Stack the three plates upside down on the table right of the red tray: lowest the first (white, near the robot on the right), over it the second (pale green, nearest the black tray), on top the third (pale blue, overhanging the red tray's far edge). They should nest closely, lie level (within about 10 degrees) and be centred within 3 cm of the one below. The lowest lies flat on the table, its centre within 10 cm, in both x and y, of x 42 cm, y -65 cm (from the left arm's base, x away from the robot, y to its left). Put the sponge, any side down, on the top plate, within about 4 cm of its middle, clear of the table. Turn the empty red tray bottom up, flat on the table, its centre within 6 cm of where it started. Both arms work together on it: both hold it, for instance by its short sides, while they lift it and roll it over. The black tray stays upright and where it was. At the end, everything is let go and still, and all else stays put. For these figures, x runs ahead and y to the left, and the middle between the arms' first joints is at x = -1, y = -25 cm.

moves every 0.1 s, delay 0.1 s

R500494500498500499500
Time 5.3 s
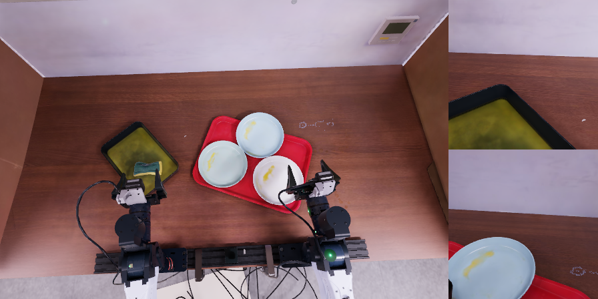C569 R558683307484504599599496517095 L434686301486509599599500514096

R500488500495500498500
R501485504482498491480
R502478508473497486480
R502483512466493483475
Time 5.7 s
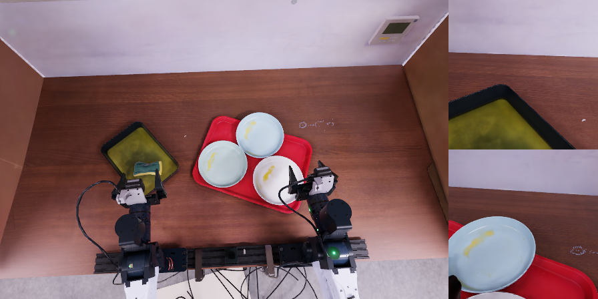C569 R558685307484524596598495518080 L434686301486509599599500514096

R502491515464489482484
R503498516464486485480
R503501518464483489487
R503504519464481494485
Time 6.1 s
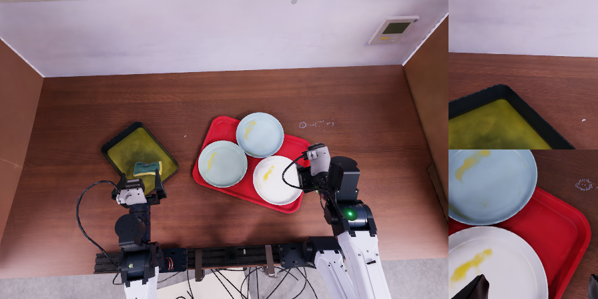C569 R560689310485577562595493532048 L434686301486509599599500514096

R503507520463480498490
R503512520464479504490
R504517522464479509494
R504527521467481513495
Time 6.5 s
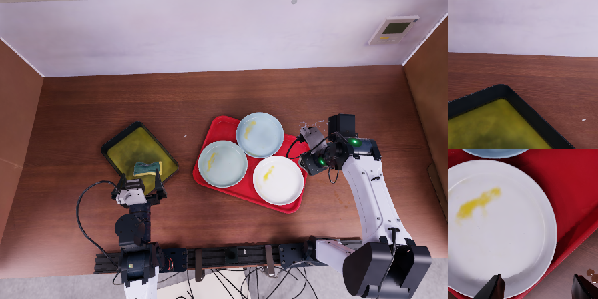C569 R563698314477597509588517545034 L434686301486509599599500514096

R504537519471483516500
R502541514483488513500
R500542511494493509500
R498527509502496505500
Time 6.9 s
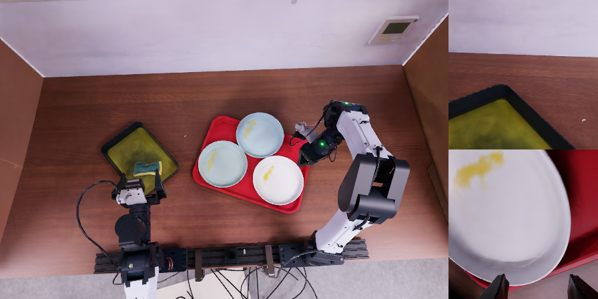C569 R564713317467592477579540547032 L434686301486509599599500514096

R497519503501498504500
R497511499499499504500
R497506499499499503500
R497503500500500503500
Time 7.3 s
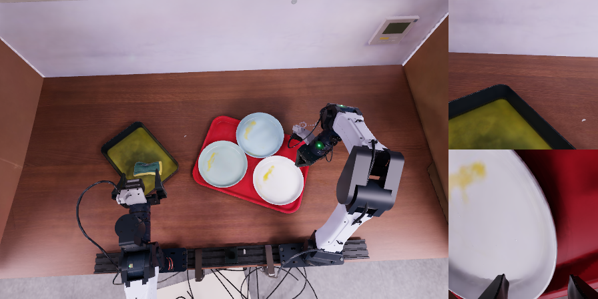C569 R564718318466592478577540549032 L434686301486509599599500514096

R498502500
R498502500
R498502500
R498501500
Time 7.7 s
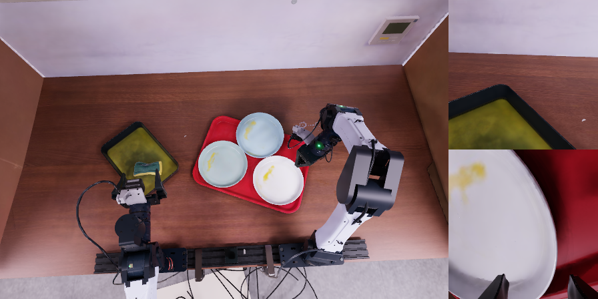C569 R564718318465591478577541549032 L434686301486509599599500514096

hold
hold
hold
hold
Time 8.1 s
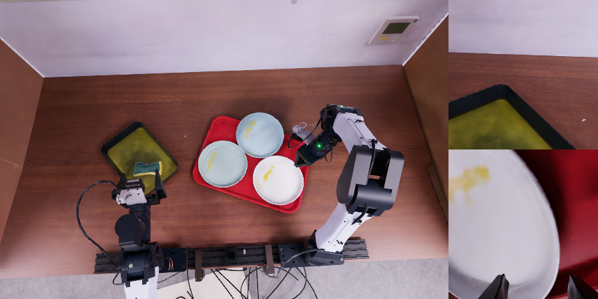C569 R564718318464591478576542549032 L434686301486509599599500514096

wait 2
R503506500501500500500
R506512500503500500500
R505515499
R502515497
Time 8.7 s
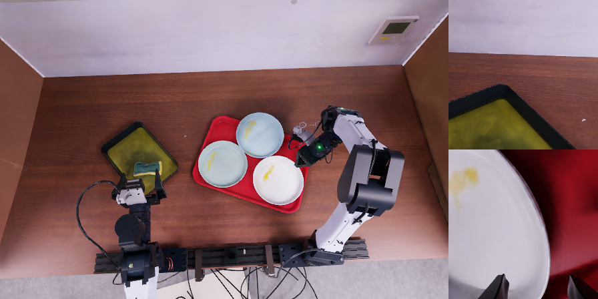C569 R565721319464591481577541550032 L434686301486509599599500514096

R499514498499499500495
R498513498499499500495
R498512498500499500491
R497511498500499500493
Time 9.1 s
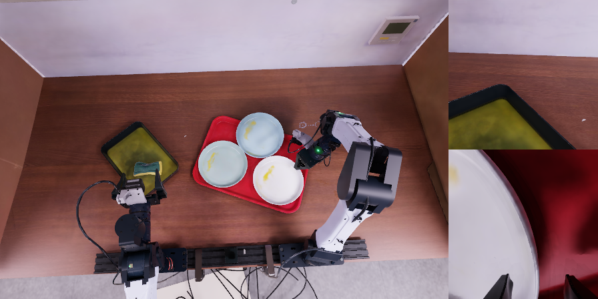C569 R565726318464591481576541550024 L434686301486509599599500514096

R496508497499499500493
R495506497
R496503499
R497501500
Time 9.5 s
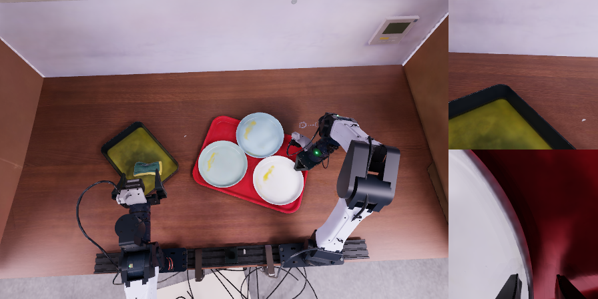C569 R565729318464591481576541550018 L434686301486509599599500514096

R498500500
R498500500
R498500500
R498500500
R498500500
R498500500
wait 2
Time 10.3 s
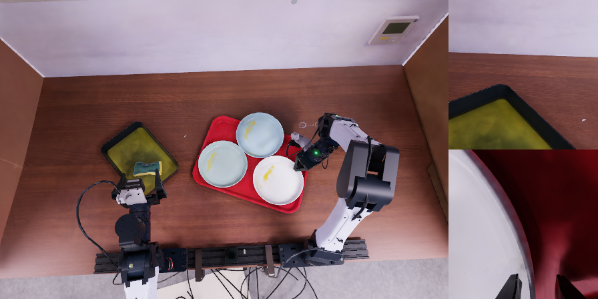C569 R565729318464591480576541550018 L434686301486509599599500514096

hold
R499500500500501500493
R498501499500501500493
R498501499500501500494
hold
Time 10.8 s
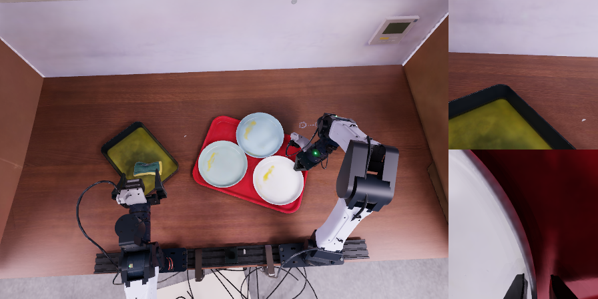C569 R564730317464591480576541550009 L434686301486509599599500514096

R500498500501500500490
R500497501501500500492
R502498500
R502498501
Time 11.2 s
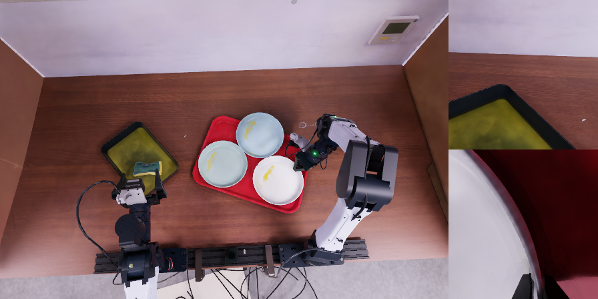C569 R563729317462590480576542549004 L434686301486509599599500514096

R502498501
R502498501
R502498501
R502498501
R502498501
R502498500
R502498500
R502498500
R502498500
R502498501
R502499501
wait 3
R501493503503500499496
R501486506505500499496
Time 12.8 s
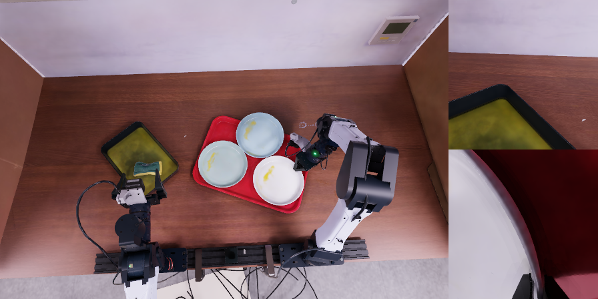C569 R564729317463591481576542549004 L434686301486509599599500514096

R502465510510500498496
R501447512512500499496
R504426512515499499496
R509414517518498499496
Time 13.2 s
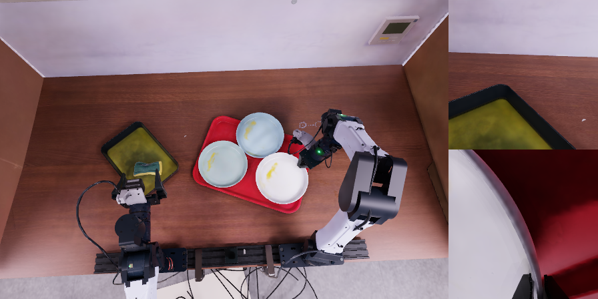C569 R565715318468594489577532555004 L434686301486509599599500514096

R519421534527495494496
R530434549534492490496
R539451561537491485496
R545461569539490482496
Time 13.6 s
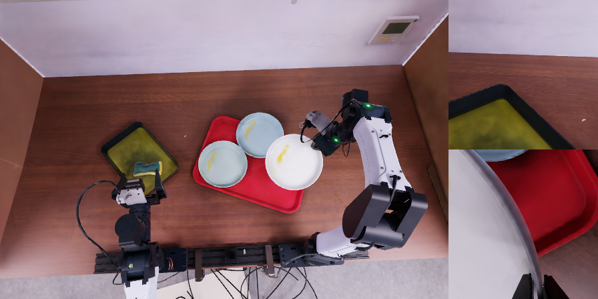C569 R574692332479595522574501567004 L434686301486509599599500514096

R548463570537490479496
R549461567535491476496
R550454562534493474496
R552451558533495472496
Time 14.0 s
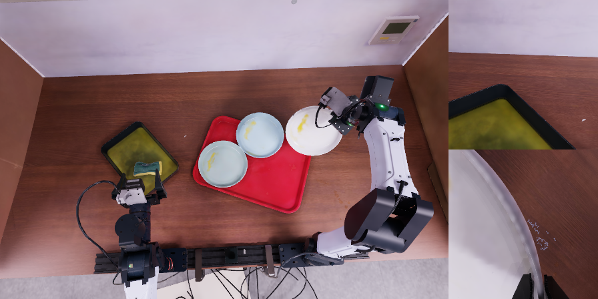C569 R588681353497582558564457564004 L434686301486509599599500514096

R554449551532498470496
R555451545530500469496
R555467536527503468496
R556487531524506468496
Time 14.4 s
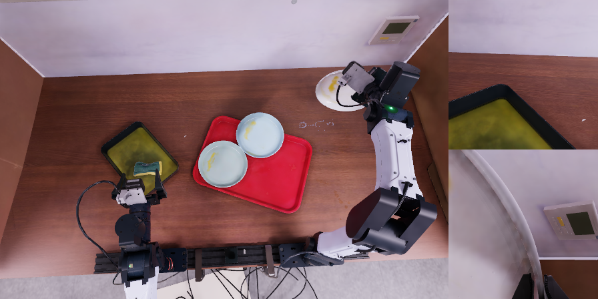C569 R606656372520541589537413532004 L434686301486509599599500514096

R548529521516508473496
R540560513510509479496
R526582504502506488496
R516586499498504494496
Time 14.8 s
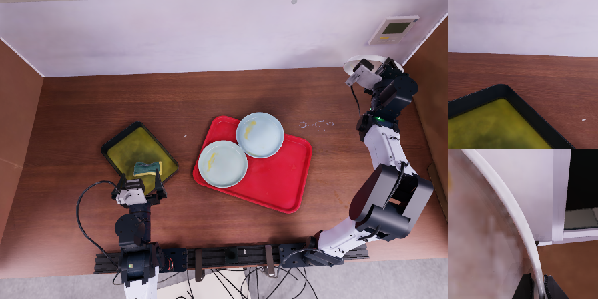C569 R621659378535502593505400500004 L434686301486509599599500514096

R507577493497502498496
R502569491497501500496
R501558494497501502496
R503550498496501503496
